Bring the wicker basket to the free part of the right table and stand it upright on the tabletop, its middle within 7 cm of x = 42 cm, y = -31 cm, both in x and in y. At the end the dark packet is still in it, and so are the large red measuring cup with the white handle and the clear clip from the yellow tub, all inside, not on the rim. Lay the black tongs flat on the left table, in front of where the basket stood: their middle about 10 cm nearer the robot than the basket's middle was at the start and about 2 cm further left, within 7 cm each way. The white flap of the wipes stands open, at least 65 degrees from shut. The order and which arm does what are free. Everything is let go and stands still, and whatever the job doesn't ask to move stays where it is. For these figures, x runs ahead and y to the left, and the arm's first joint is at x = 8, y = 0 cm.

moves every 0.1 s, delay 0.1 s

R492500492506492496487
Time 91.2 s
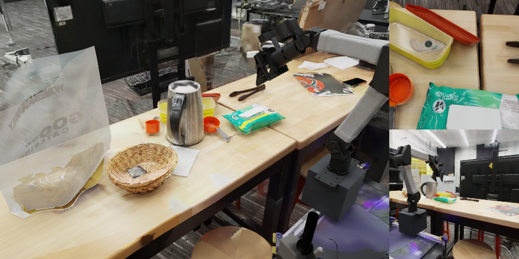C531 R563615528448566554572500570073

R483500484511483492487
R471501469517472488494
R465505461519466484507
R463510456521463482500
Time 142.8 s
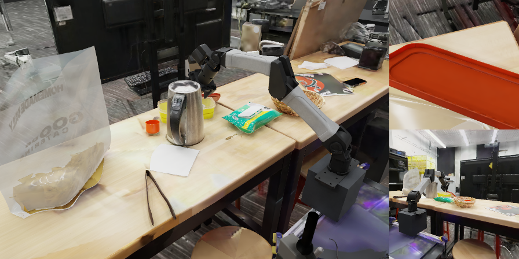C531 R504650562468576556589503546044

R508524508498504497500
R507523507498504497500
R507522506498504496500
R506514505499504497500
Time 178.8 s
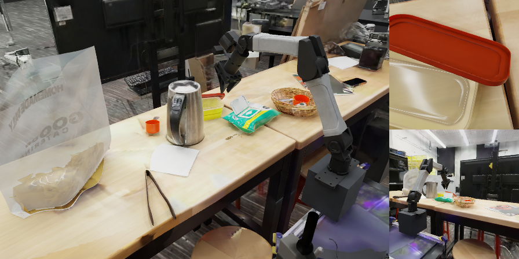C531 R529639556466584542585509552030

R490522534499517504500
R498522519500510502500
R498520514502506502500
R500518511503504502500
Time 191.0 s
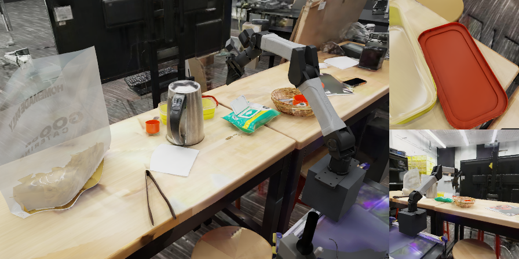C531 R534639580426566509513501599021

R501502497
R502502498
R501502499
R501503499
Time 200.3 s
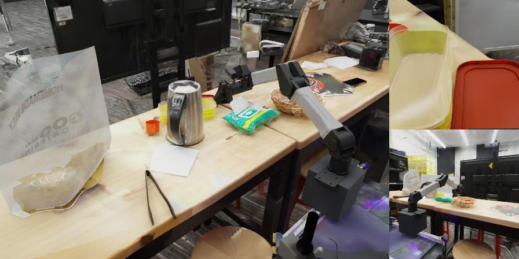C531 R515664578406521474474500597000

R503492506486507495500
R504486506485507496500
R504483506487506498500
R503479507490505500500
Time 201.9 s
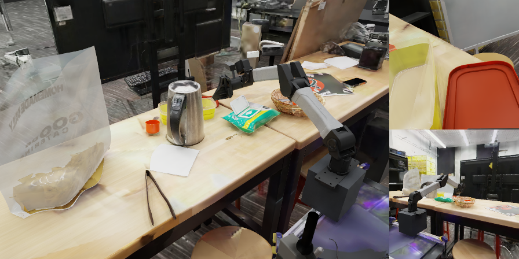C531 R516660581404521480484520597000

R499498496
R499498497
R499498497
R500498499
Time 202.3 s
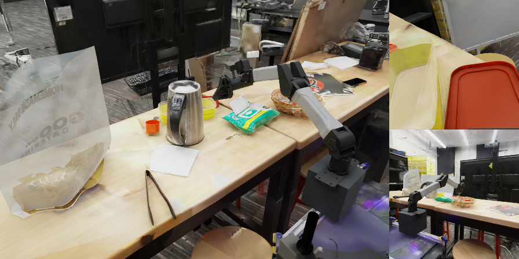C531 R517660581405521479483520596000

R500498499
R500497500
R500497500
R500497500
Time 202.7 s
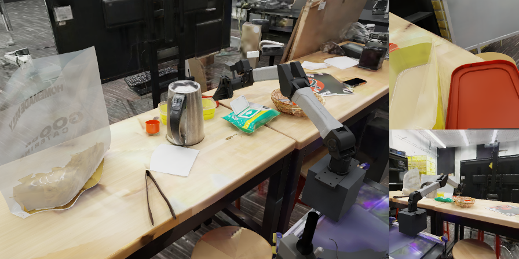C531 R517660580405521478483521596000

R500497501
R500497500
R500497500
R500497500
R500497500
R498499502503502498500
R497503503506504495500
R495507504508505492500
R493510504509506490500
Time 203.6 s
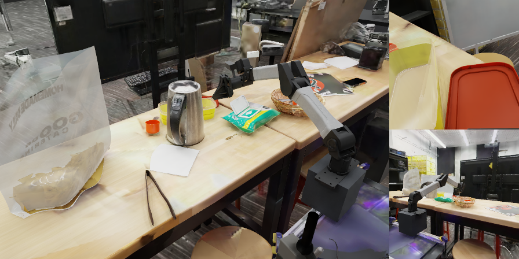C531 R516659581405523480484518597000

R493512505510507489500
R494513506511508488500
R497512508511508488500
R498511509510508489500
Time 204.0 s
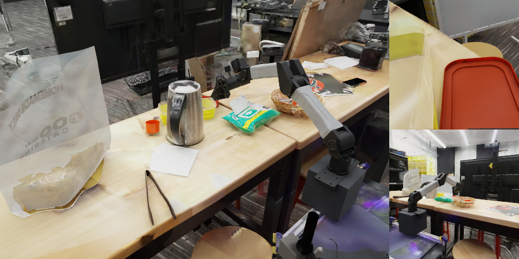C531 R514661580407533486489510599000

R501512508507506491500
R502513506504505494500
R504513505502503495500
R503512504501503497500
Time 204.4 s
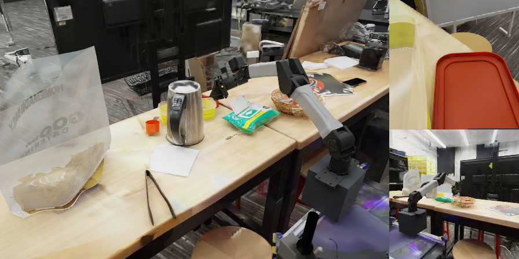C531 R513662581408539492493503600000

R502510505501502498500
R501511504501502498500
R501511504
R501512504
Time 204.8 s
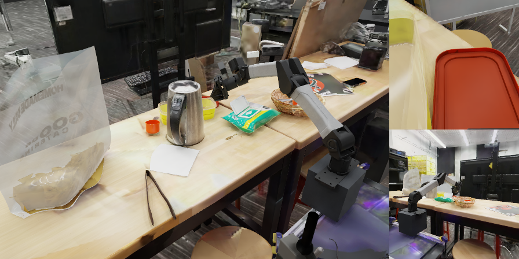C531 R513663581409540492493503600000

R501513505
R501513505
R500513505
R500515505
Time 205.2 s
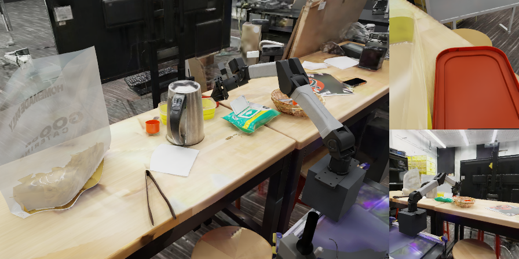C531 R514664581409540492493504600000

R500515505
R501516505
R501517505
R501518505
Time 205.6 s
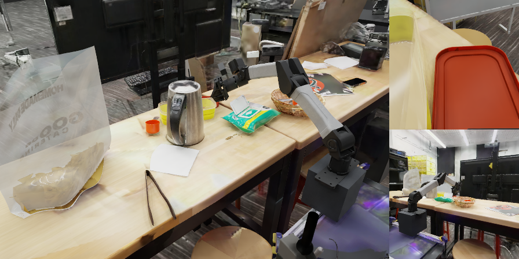C531 R514664581409540492493503600000

R500518505
R500519504
R501520504
R501521504
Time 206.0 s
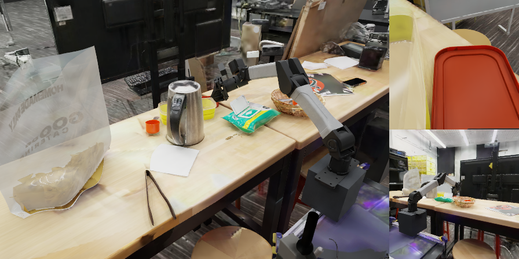C531 R513664581409540493493502600000

R501522504499502498500
R502523503499502498500
R502523503499502497500
R501524503499502497500
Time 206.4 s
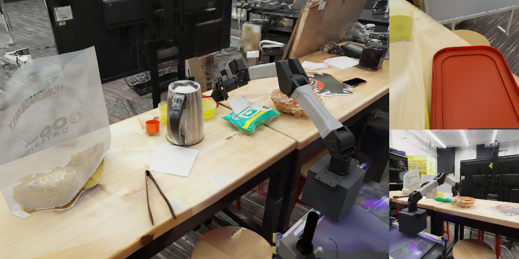C531 R513664582408540493493502600000

R501523502499502497500
R502523503499502497500
R502523503499502497500
R502523503499502497500
R502523503499502497500
R502522502498502497500
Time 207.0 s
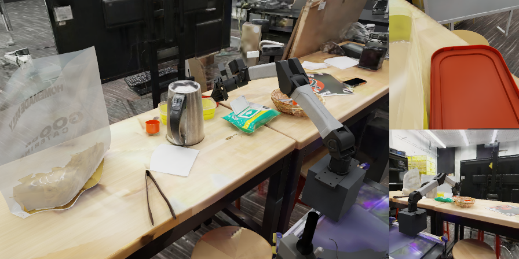C531 R513664582408539494493501600000

R502522500497502497500
R503521498497501497500
R500500500500500500500
R500500500
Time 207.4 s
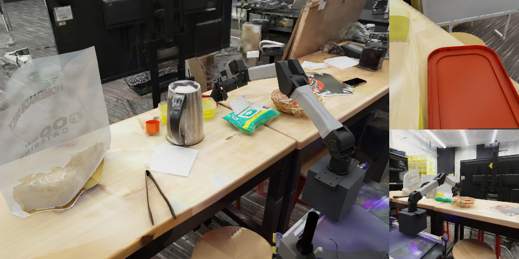C531 R512664583408538494493498600000

R500499500
R500499500
R501499498500500500500
R502499496501500500500
R503501492500500500500
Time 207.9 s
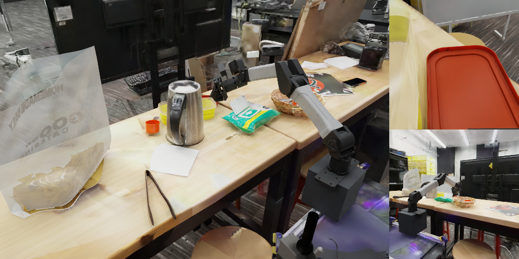C531 R512664583407538494493497600000

R506502488498500498500
R509494488494502496500
R511487487491503494500
R520477490486511489500
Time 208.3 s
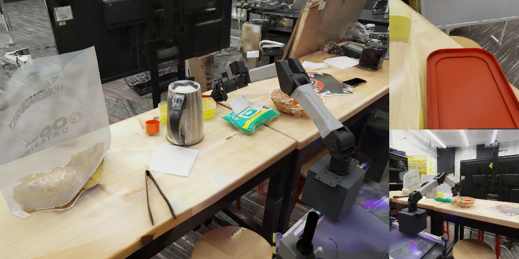C531 R512664583407536496493494600000

R529467494483518484500
R543459497479531478500
R554451501477541474500
R557442506478547476500
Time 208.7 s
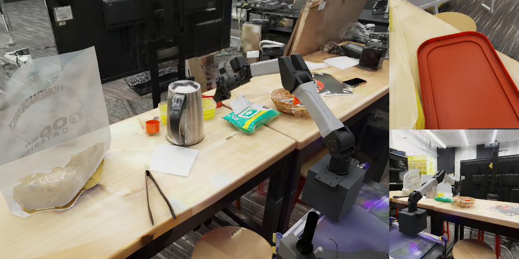C531 R520664582416554505512509599000

R554434510480550480500
R545436512482552489500
R537443510481553496500
R530461503479554502500
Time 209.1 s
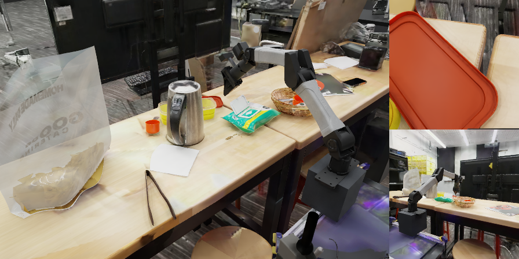C531 R534655586439574527558519579000

R525471500478555506500
R523479496477555507500
R523481494477555508500
R522480496478555509500
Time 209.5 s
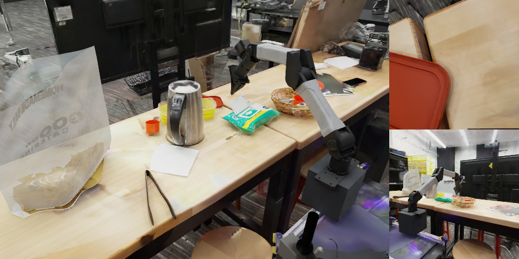C531 R542656587459584537590529534000

R520480498480554509500
R517488500483547508500
R513499502486540508500
R508513498489525505500
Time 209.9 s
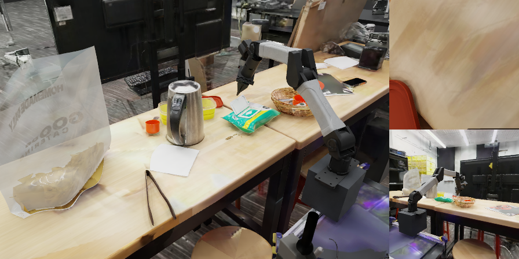C531 R549656586475590536593533482000

R505522495492513503500
R503521493494506502500
R500514494497503502500
R496498502501502504500
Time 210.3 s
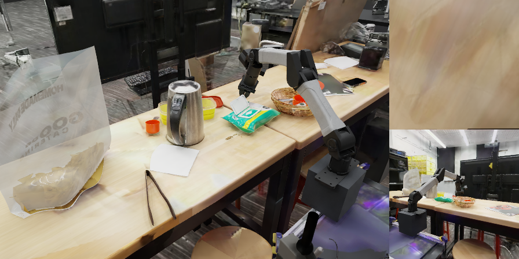C531 R553667582484595528590526465000

R494487507503502506500
R493485507504501506500
R493485507504501506500
R493485507504501506500
R493485508504501506500
R493485508504501506500
R493485508504501506500
R496484507505501506500
R500484506505501507500
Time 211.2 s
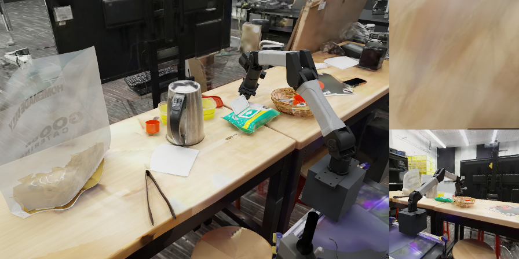C531 R553669581484595527590525464000

R504484503505501507500
R508484500504501506500
R512484498503501504500
R516485495502501503500
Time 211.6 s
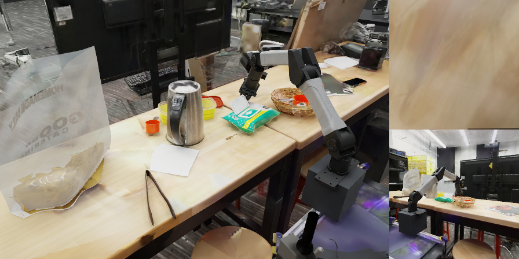C531 R553669581481594530589530465000

R521485492
R524485489
R525486487497501499500
R523486486497500499500
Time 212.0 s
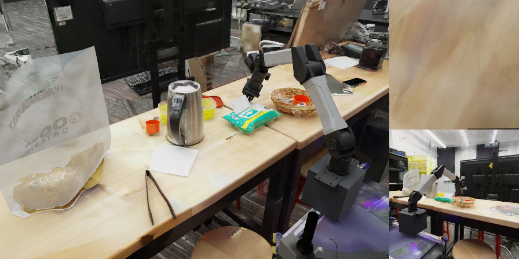C531 R556669580479593532588532464000

R514485490496500499500
R509484493495500498500
R506470497495500498500
R502456502497499500500
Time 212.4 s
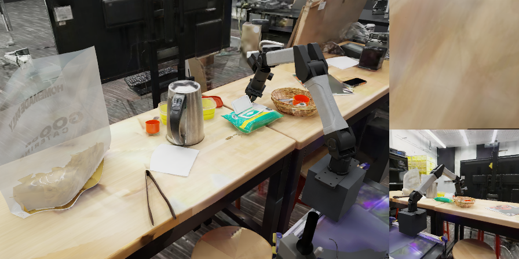C531 R559668579482594529588529463000

R501439506502500503500
R500427508505500505500
R507422503507502507500
R513421499508504508500
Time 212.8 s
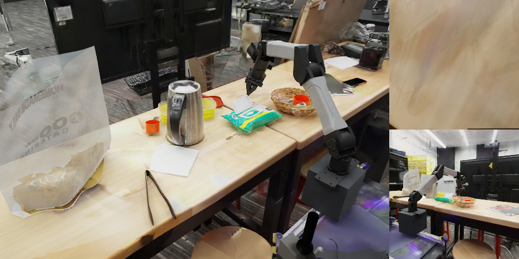C531 R559655583482593532588530463000

R524426484507506508500
R529418476508508509500
R528414473510508510500
R524416478512508510500
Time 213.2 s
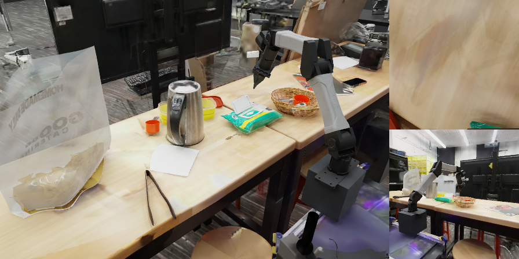C531 R567642579483592534586531459000

R516433483510506509500
R511450486507504508500
R505466489504502506500
R502473490503501506500
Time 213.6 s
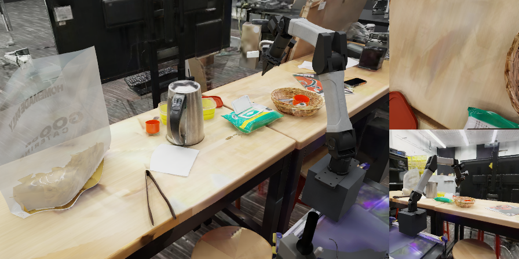C531 R573628576481589542582538457000

R500473491503501506500
R499472492504501506500
R499471492504501506500
R499471493505501506500
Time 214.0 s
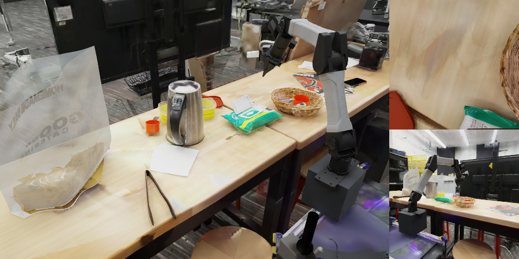C531 R574628575482589541582537456000

R499472493505500505500
R499477495504500504500
R497487498502499503500
R497498500
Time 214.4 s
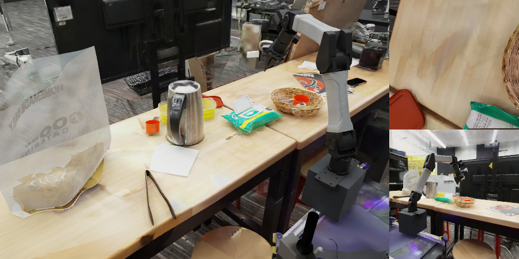C531 R574621574479587545580542457000

R498502501
R499502502
R500502502
R500502503
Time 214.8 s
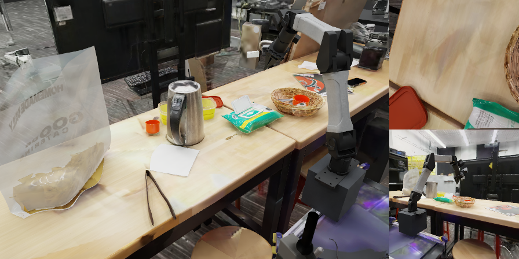C531 R574621573478586545579543457000

R500503502
R500503502
R500505501
R500505501
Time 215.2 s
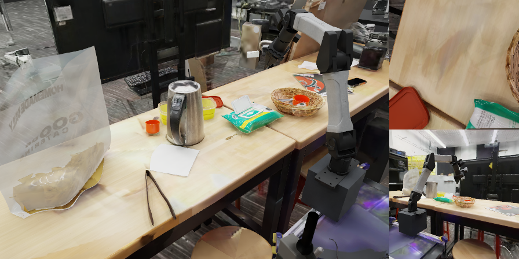C531 R574620573477586546579543457000

R500504501
R500503501
hold
hold
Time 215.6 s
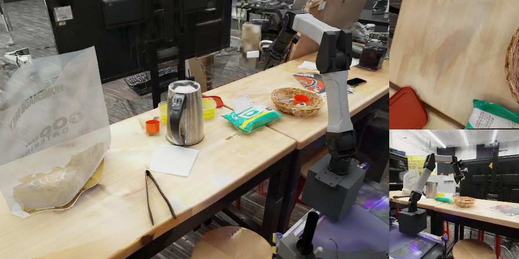C531 R574621574478587545579543457000

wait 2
R491501510509490500500
R483503520518479499500
R475510525523469499500
R470512525526464498500
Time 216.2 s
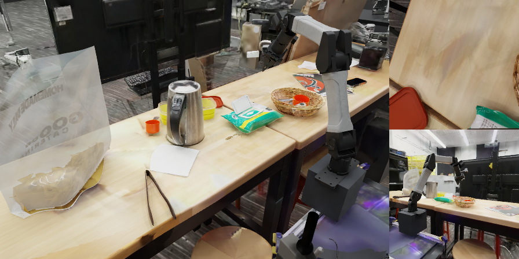C531 R572624576474584547583544467000

R467510524528462499500
R465511523528461499500
R464514522527461498500
R465517521526461498500
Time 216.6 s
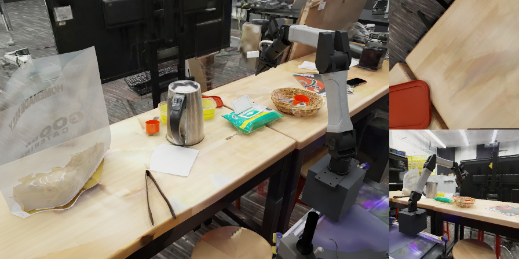C531 R565630583458574552589546507000

R466523519525461498500
R467527516524461497500
R468527515524461497500
R468526514524461497500
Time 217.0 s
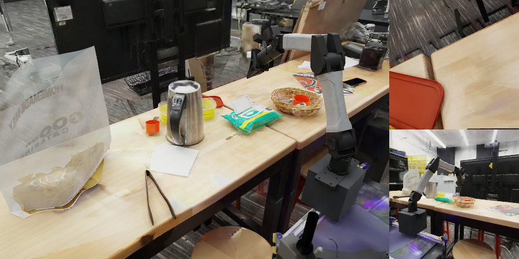C531 R557637589441565548580538546000

R467524513524461498500
R467519514524461499500
R467515514525461500500
R468515513524461500500
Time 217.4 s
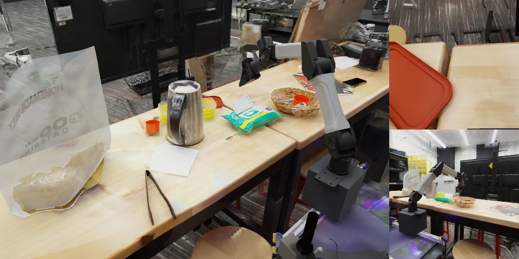C531 R549648594427559535558525577000

R469520511522464499500
R469525509519466499500
R473528504513475499500
R477528500508484500500
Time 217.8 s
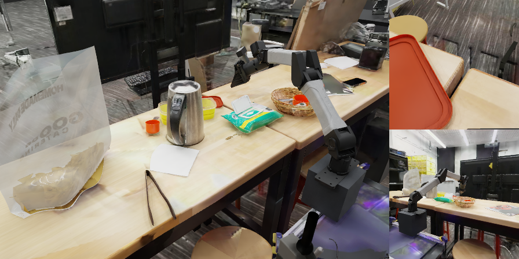C531 R540653602418552523530505595000

R483525494503491500500
R485519495502495500500
R486516496502497501500
R487518497501498501500
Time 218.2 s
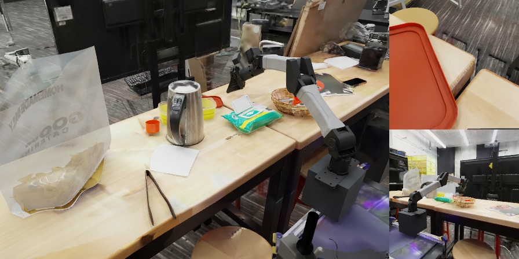C531 R536660602416552517521501598000

R489520496
R491518496
R492518496
R492517496
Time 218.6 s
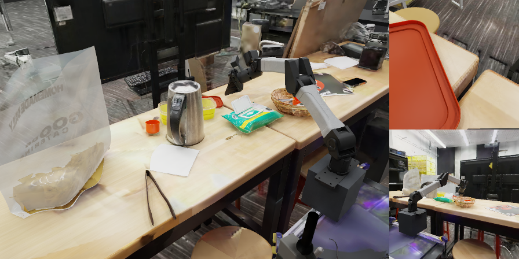C531 R535663601416551517520500598000

R490513496
R487510497499499500500
R485511496
R484510495
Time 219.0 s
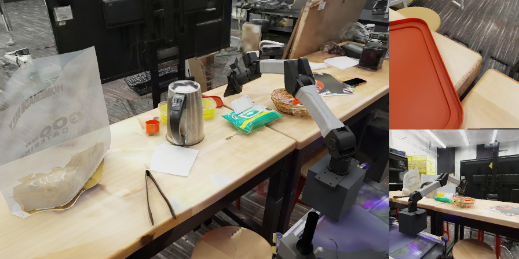C531 R533665601415551517519500598000

R485509493
R486506494
R486504496
R486505497
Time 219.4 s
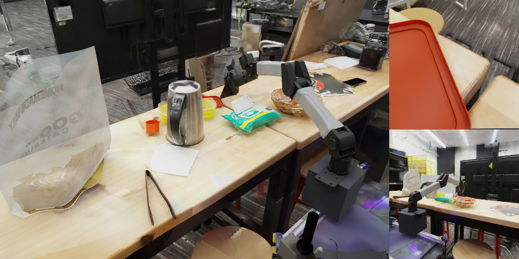C531 R529666600415550515518500598000

R492505496
R498506496
R507503495497500498500
R514499494497500498500
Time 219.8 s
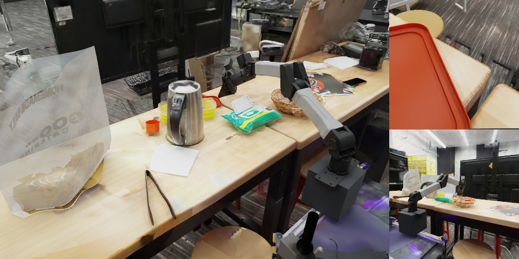C531 R527665600415550516518500598000

R519487494497500498500
R525472496497501498500
R527449496500503498500
R528435495501506497500
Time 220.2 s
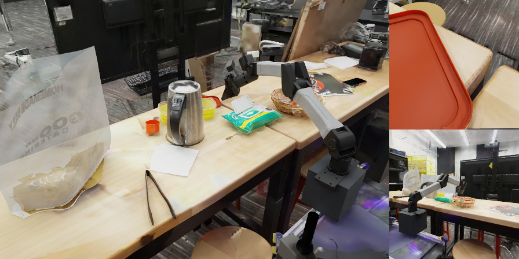C531 R532667599417554513519505598000

R527424483501510493500
R527425472500513489500
R529435459495516486500
R530444454493518484500
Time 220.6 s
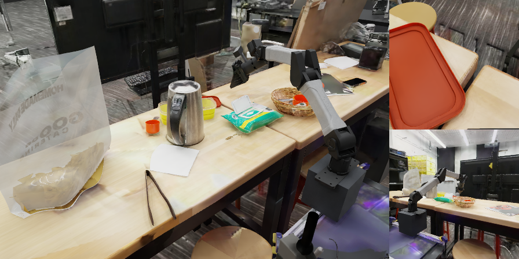C531 R541648595422559521528504596000

R529452450491518483500
R529456448490518483500
R526459453491516485500
R525460458493514487500
